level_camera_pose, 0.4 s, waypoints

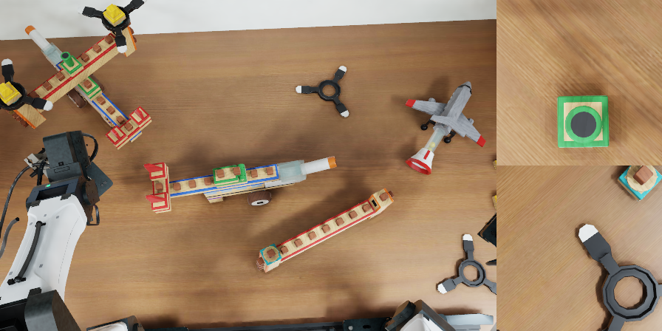R 429 683 143, 28 91 32, 75 0 -66, 56. L -341 788 265, -37 86 34, 68 0 73, 55. Camera 893, -1 93 36, 100 1 0
R607671286528591532575500434056 L415697316463586534568500573055

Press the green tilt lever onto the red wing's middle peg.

L415702314464588530567502574056
